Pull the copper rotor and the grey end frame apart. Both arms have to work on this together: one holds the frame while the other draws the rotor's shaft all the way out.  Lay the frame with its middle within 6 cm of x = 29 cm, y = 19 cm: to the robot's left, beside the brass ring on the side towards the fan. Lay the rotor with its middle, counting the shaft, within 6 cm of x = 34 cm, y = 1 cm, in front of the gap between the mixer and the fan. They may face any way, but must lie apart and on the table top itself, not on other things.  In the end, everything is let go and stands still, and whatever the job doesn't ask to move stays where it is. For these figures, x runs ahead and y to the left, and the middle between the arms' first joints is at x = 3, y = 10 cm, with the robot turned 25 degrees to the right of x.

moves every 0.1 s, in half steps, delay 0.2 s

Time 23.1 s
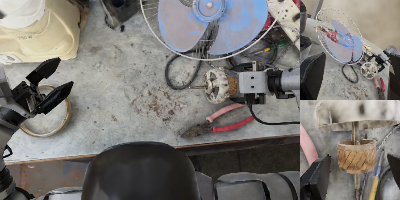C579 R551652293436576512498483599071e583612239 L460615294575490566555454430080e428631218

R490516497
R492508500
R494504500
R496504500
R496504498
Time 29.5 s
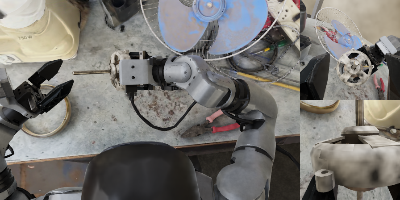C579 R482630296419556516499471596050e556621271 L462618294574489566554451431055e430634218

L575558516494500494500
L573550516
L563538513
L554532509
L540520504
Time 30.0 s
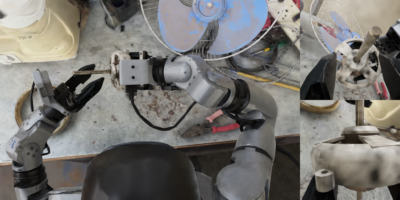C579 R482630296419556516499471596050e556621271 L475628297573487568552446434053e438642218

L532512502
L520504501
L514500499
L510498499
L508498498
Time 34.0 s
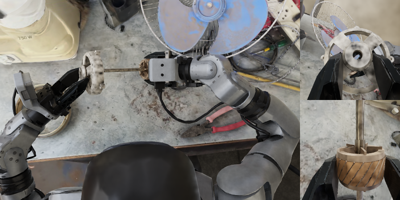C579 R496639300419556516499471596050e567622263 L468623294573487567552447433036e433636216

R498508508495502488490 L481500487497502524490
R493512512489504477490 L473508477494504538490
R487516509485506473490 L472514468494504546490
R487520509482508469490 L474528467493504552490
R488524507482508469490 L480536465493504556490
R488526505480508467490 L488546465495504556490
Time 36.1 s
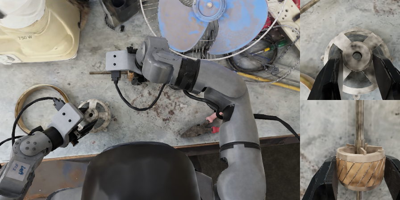C579 R484658304464593500501500600050e537613279 L460659276550568554570505429036e426619205

R504512502 L494510502
R506512500 L494506504e498492502
R508512498 L494504502e496492502
R508512498 L496504502
R508512498
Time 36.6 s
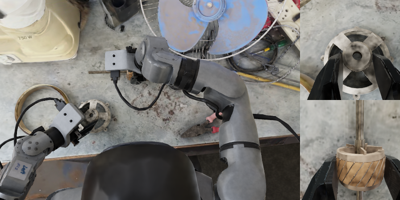C579 R484658304463593501500499600050e537613279 L459660276549568555571506429036e426619205

R508512498 L496502500
R506512498 L496502500
R506510498 L496502500
R506510498
R506510496
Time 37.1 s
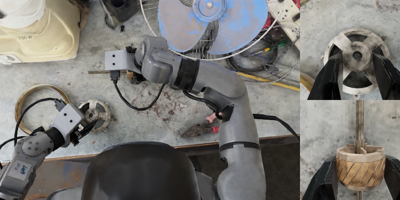C579 R484658304463593502500498600050e537613279 L459660276549568555571505430036e426618205

R506510496
R506510496
R506510498
R504506498498502498520 L498500500498500502517
R502502498498502498520 L500500500498500500517
R502500498498502498515 L500500500498500500513
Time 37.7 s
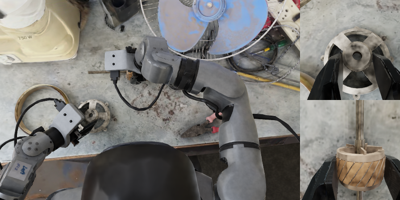C579 R484659304464593502500498600053e537613279 L459661276549568555571506430038e426618205

R498496500
R504476498 L500478500
R512458499 L496458498
R522430495 L494430494
R525412491 L494412492
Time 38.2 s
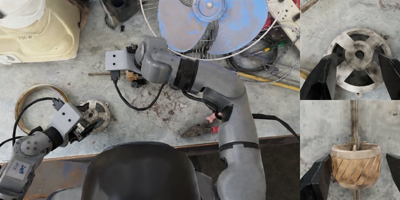C579 R485658305465594502501498600068e537612279 L458659277547568556572506431051e426617205

R523418489 L492416492e494462500
R519432487 L494428492e494464500
R511462489 L496456496
R504480494 L498476502
R498492496 L498494500
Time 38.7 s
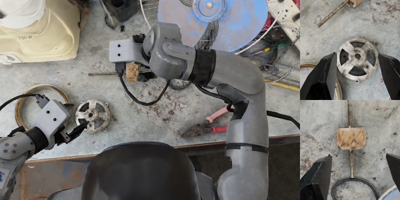C579 R490643304465594503501497600068e542603280 L456644275547569555571507430051e424611205

R500492498
R500492498
R500492498
R500494500
hold
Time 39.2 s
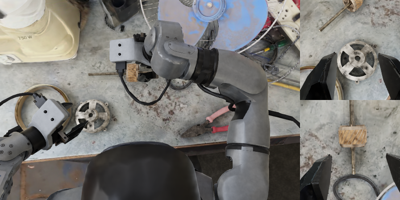C579 R490641304465594502501498600068e542602280 L456642275548568555571507430051e424610205

hold
hold
hold
hold
hold
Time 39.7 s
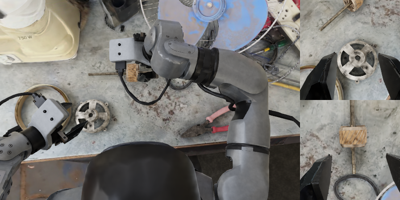C579 R490641303464593502501499600068e542602280 L456642275548568555571507430051e424610205

hold
hold
hold
hold
hold
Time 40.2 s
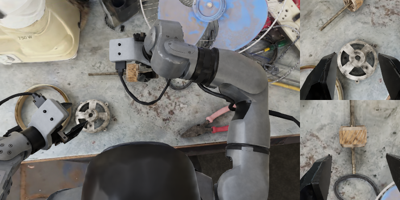C579 R490641303464593502501499600068e542602280 L456642275548568555571507430051e424610205

hold
hold
hold
hold
hold
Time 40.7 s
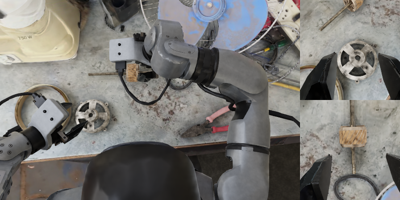C579 R490641303464593502501499600068e542602280 L456642275548568555571507430051e424610205

done
